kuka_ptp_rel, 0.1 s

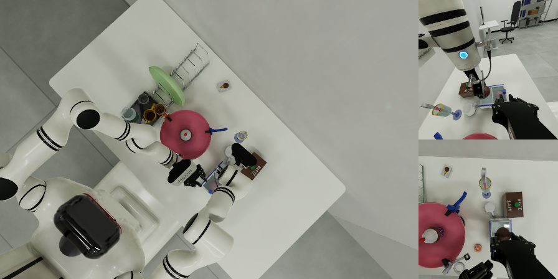R joints 102 84 -43 61 -4 42 7, 384 -194 123, -1 0 -100, 2 -100 0, 44. L joints -93 -95 10 -77 112 10 -19, 309 -140 147, 7 -70 -71, -99 5 -14, 22. Camera 368 -105 1354, 6 4 -100, 68 -73 1

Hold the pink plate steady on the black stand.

R: PTP_REL {A1 0.37, A2 -0.41, A3 0.36, A4 0.30, A5 -0.05, A6 -0.04, A7 -0.46}
R: GRIP(29.7)
L: PTP_REL {A1 -0.25, A2 1.09, A3 1.04, A4 -0.53, A5 -0.74, A6 1.38, A7 1.18}
L: GRIP(21.4)
